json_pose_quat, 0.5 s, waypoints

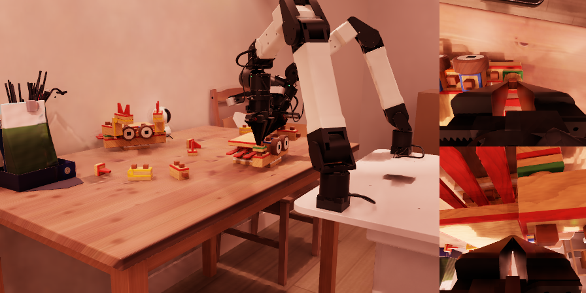R 351 -39 91, 2 72 -70, -100 4 2, 0. L 305 85 92, -1 1 -100, -12 99 1, 13. Camera -296 1139 334, 56 -80 -21, -82 -58 0
{"right": {"position": [0.351, -0.039, 0.091], "rotation": [0.273, -0.635, 0.668, 0.275], "gripper": 0.000}, "left": {"position": [0.305, 0.085, 0.092], "rotation": [0.003, 0.060, -0.998, -0.003], "gripper": 0.013}}

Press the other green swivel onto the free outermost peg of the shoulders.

{"right": {"position": [0.348, -0.046, 0.076], "rotation": [0.258, -0.638, 0.678, 0.260]}, "left": {"position": [0.305, 0.084, 0.083], "rotation": [0.000, 0.060, -0.998, 0.000], "gripper": 0.000}}
